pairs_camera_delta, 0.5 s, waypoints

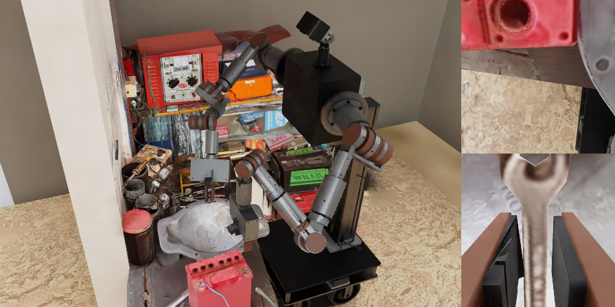R -78 166 1718, -4 100 -6, -99 -3 14, 12. L 42 284 1531, 1 83 56, -34 -52 78, 72. Camera 1358, 0 -83 -56

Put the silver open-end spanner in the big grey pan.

R: position x=+15 y=+18 z=-26 rotation rx=-1.1 ry=-3.0 rz=+1.6 grip=-12 | L: position x=+0 y=+0 z=+0 rotation rx=+0.0 ry=-0.1 rz=-0.1
